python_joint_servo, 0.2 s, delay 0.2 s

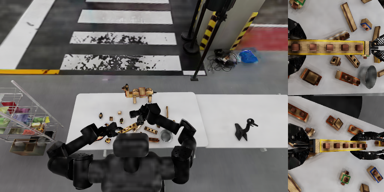R joints -50 -29 67 -98 20 42 79, 422 -39 175, -8 26 -96, 96 29 0, 7. L joints -31 55 -67 -97 28 13 -26, 377 112 81, 21 -68 -71, -96 -29 -1, 31. Camera -94 -38 1429, 53 -4 -85, -4 -100 2
right.servo_j([-0.875, -0.503, 1.167, -1.714, 0.351, 0.726, 1.370])
right.gripper.move(0.007)
left.servo_j([-0.538, 0.958, -1.168, -1.685, 0.485, 0.228, -0.450])
left.gripper.move(0.031)

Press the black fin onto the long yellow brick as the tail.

right.servo_j([-0.876, -0.500, 1.172, -1.718, 0.358, 0.744, 1.371])
right.gripper.move(0.021)
left.servo_j([-0.537, 0.958, -1.168, -1.680, 0.484, 0.223, -0.450])
left.gripper.move(0.016)
